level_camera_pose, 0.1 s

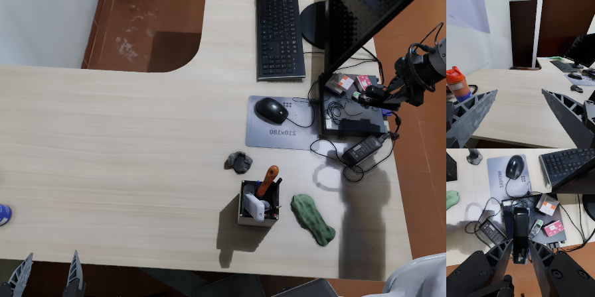R 427 691 448, -30 95 6, 23 1 97, 26. L -324 634 45, -6 25 97, 100 0 7, 83. Camera 836, 0 92 40, 100 0 0
R607673362470595506523501597026 L419659261494525597600500507083

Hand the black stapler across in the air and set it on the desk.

R607672362470595507523501597000
